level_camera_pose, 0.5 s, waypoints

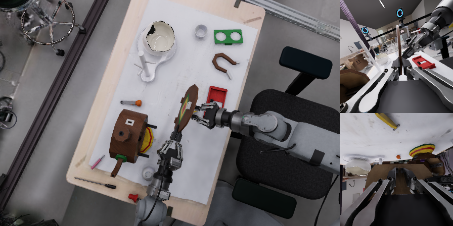R 69 914 132, -84 49 24, -32 -8 -95, 24. L 38 881 68, 31 7 95, 91 27 -32, 6. Camera 1037, 1 99 13, 100 -1 0
R517728283416549524468492405024 L510720267531507595591527468006

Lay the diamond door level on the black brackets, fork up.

R517729283416549524468492405000 L510720267531507595591527468026
